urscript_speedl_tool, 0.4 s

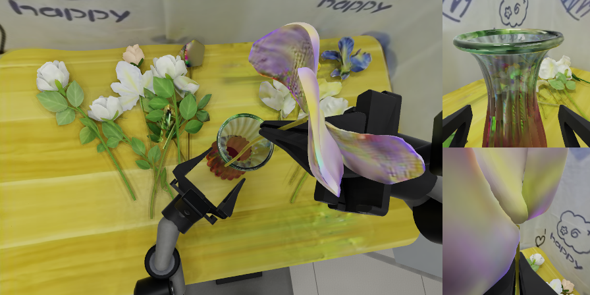R 76 222 52, -97 0 25, 25 1 97, 3. L 72 500 42, 68 0 73, 73 0 -68, 80. Camera 658, 13 98 16, 99 -13 0

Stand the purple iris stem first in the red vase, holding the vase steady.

speedl(in_tool([-0.007, 0.051, -0.026, 0.00, -0.07, -0.09]), a=5) # right
rq_move(255) # right
speedl(in_tool([0.001, -0.002, 0.054, 0.00, 0.00, 0.00]), a=5) # left
rq_move(27) # left
